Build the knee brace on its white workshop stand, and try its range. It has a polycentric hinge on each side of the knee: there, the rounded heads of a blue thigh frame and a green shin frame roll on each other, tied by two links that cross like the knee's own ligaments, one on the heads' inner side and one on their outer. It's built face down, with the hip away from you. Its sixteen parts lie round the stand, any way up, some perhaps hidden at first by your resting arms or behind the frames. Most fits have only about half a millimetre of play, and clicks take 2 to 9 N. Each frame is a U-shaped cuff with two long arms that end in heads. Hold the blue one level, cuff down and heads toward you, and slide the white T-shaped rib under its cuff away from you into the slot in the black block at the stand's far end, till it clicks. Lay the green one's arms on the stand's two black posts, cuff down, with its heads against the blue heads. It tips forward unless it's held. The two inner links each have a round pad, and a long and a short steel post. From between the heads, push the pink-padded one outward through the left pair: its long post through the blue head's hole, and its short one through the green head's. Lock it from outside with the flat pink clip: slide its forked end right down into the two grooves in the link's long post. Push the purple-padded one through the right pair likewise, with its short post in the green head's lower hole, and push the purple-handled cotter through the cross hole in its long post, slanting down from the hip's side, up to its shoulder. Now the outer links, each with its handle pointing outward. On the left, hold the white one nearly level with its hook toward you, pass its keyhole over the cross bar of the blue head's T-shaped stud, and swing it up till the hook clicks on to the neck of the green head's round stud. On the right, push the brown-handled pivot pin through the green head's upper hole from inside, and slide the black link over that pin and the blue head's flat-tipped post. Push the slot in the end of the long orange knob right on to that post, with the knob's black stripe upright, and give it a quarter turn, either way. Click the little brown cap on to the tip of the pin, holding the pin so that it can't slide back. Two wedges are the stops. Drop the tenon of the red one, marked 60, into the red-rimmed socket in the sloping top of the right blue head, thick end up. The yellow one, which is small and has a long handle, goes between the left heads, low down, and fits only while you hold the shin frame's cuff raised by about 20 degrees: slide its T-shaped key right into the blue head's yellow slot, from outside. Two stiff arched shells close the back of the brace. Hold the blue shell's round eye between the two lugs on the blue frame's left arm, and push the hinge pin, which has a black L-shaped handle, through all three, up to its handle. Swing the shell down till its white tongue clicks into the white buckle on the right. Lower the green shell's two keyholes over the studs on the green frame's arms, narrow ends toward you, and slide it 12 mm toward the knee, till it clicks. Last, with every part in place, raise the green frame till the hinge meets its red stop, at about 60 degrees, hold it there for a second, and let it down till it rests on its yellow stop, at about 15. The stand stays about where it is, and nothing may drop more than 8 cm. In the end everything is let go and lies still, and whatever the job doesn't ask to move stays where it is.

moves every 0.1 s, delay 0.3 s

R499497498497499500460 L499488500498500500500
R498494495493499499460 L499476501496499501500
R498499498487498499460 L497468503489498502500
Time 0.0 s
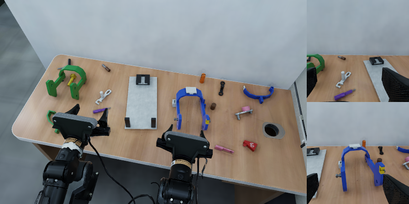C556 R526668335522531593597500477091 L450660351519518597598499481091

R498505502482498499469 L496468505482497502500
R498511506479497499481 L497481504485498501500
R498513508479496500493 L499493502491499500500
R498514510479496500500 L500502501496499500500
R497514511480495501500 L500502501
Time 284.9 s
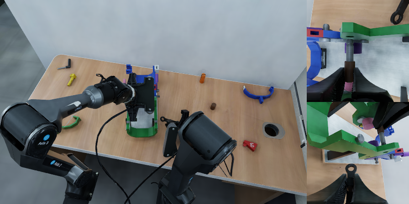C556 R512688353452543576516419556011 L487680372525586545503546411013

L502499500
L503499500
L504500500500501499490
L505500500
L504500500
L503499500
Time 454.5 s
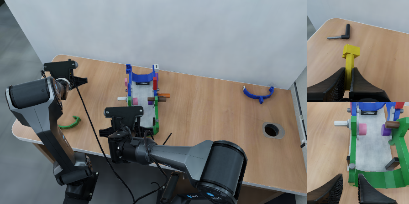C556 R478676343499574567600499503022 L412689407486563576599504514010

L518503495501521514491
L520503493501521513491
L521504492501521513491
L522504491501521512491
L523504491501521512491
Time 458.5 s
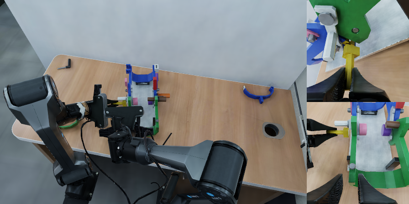C556 R478676343499574567600499503022 L463693377569550553502572430010

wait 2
R501502504
R501505508501501500500
R501508510
R502509511
R502506508
R502505507
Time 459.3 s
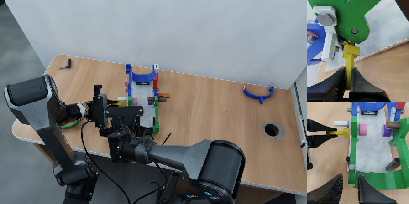C556 R478677344499574567600498504022 L464693377569550552502571430010

R502505507
R502506507
R501506507
R501506507
R502506507
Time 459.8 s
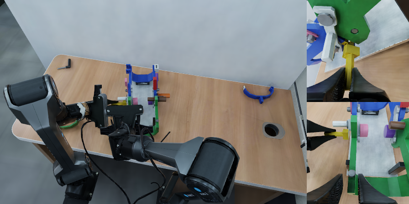C556 R478680348498573568600499504022 L464693377569550552502571430010

R502505506
R502502504
R502501502
R503500501
R503500501
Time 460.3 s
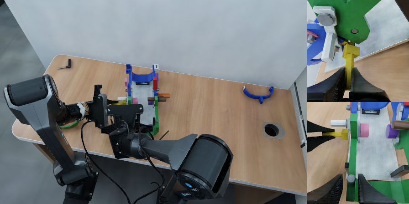C556 R478683349498573568600499504022 L464693377569550552502571430010

R503500501
hold
hold
hold
hold
hold
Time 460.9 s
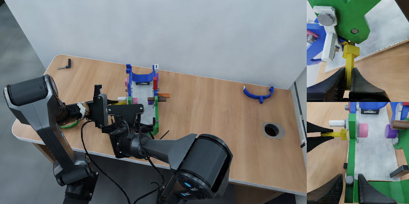C556 R478683350499573568600499503022 L464693377569550552502571430010

R499499500500500500477
R499499500500500500477
R499499500500500500490
R499499500500500500490
R499499500500500500490
hold
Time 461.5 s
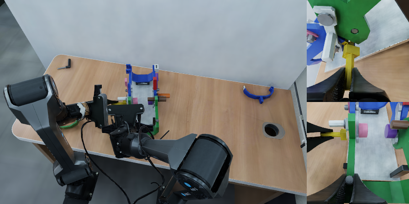C556 R478683350499574568600499503010 L464693377569550552502571430010

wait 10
R501496501497500500490
R501493501493500500490
R500490501490500500490
R501489501489500500490
R501489501489500500490
R501489502490499500490
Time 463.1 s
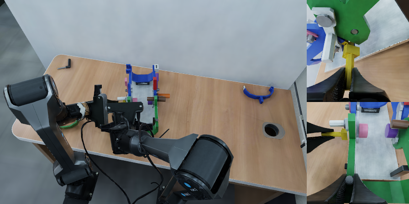C556 R478682350499577564600499503010 L464693377569550552502571430010

R501489502490499500490
R501489502490500500490
R500489503489500500490
R500489504489500500490
R500492503493500501490
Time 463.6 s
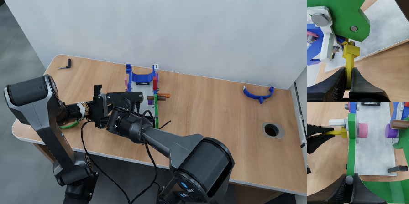C556 R478677350500586552600499503010 L464693377569550552502571430010

R501496502497500501490
hold
hold
hold
L503501500500499500491
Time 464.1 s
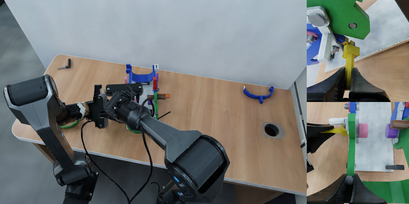C556 R478674351500591542600499503010 L464693377569550552502571430010

L506501500500498501491
L507501500
L504501500
hold
hold
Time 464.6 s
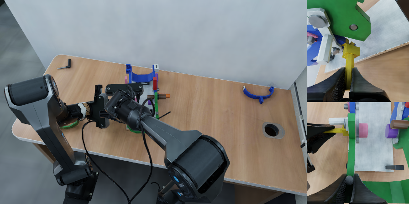C556 R478674351500591542600499503010 L465693377569549553504571430010

L499502499
hold
hold
hold
hold
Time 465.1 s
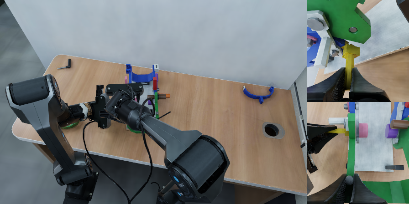C556 R478674351500591542600499503010 L466693377569549553504571429010

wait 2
L502499500
L503499500
L504499500
L505500501
L503500501
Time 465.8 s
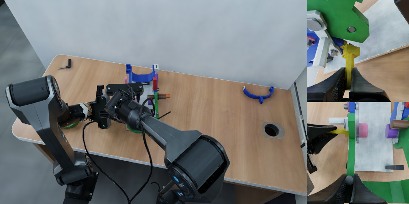C556 R478674351500591542600499503010 L466693377568550554503571430010

hold
hold
hold
L502500500
L504500500
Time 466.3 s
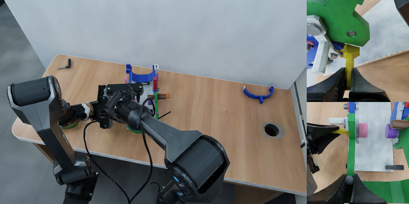C556 R478674351500591542600499503010 L467693377568550553503571430010

L506500500
L507500500
L505500500
L502500500
hold
hold
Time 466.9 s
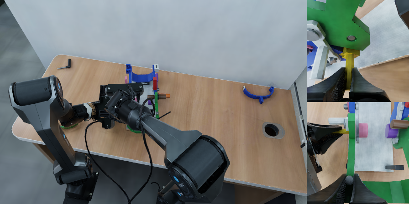C556 R478674351500591542600499503010 L469693377568550554503571430010

hold
hold
hold
hold
L502500501
L502500501500501499491
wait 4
R499502499502499500490
R499505498505499500490
R498507498507499500490
R498508498508500500490
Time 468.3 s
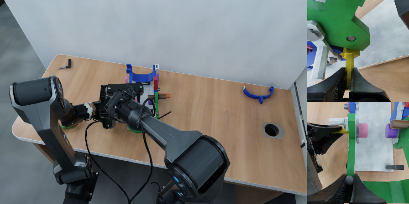C556 R479674351500591542600499503010 L469693377568550554503571430010

R498505499506500500490
R499502499503500500490
hold
hold
hold
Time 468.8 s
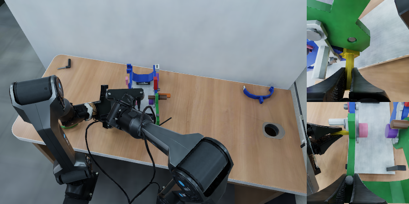C556 R479677351500587549600499502010 L469693377568550553503571430010

hold
L499500500500500500514
L499500500500500500510
L499500500500500500507
hold
L498500500
L498500500
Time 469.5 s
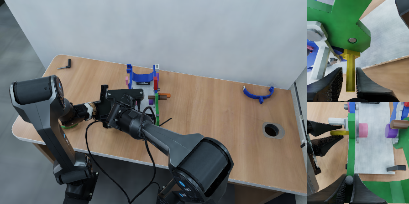C556 R479677351500587550600499502010 L470693377569549553503571430020

L498500500
L498500500
L498500500
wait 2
R500500500500500500514
R500500500500500500513
R500500500500500500510
hold
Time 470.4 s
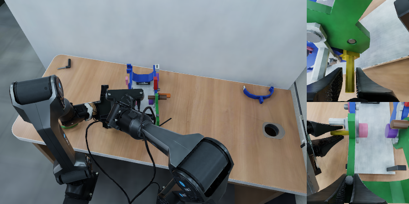C556 R479676351500587550600499502011 L470693377569549553503571430020

R500502500
hold
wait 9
R500496498500500500540 L498499499
R500492496500500500540 L496497498
R500489494500500500534 L494495496
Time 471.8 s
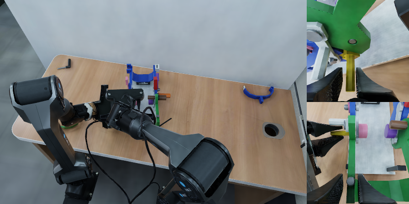C556 R479676351500587550600499502022 L470693377569550553502571430020

R500485493501500501515 L494494495
R500483492500500501505 L495495494
R500482491 L495495494
R501479497503502504500 L495494494
R502477504506503508500 L495493493
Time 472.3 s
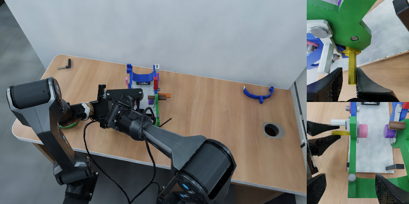C556 R478674349500586550600498503070 L467692376568550553503571430020

R503475509508504510500 L496493493
R501474512509504511500 L497493493
R501476513508503510500 L498494494
R500482510506502507500 L500495495
R500484509506501506500 L500495497
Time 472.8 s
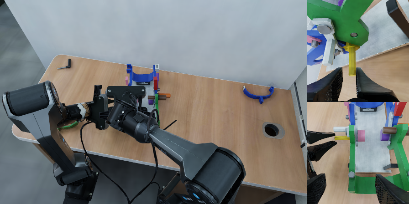C556 R479667349497584554600503500070 L464690374567551554502571430020

R500485507506501506500 L500495498
R501484507506501506500 L500495499501500498500
R501484507506501505500 L500495500
R502485507506502505500 L499495501
R502485507506502505500 L499496500501500499500
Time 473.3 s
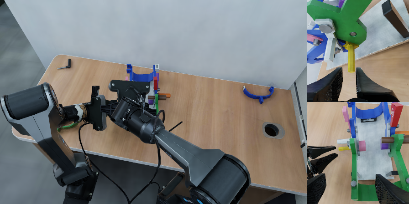C556 R480663352492581559599511498070 L462689373567551553502571429020

R501486507505501505500 L500496500
R501489505504501504500 L501496501
R500490504503500503500 L502497501
R499491503503500502500 L502497500
R500492503503500502500 L502497500
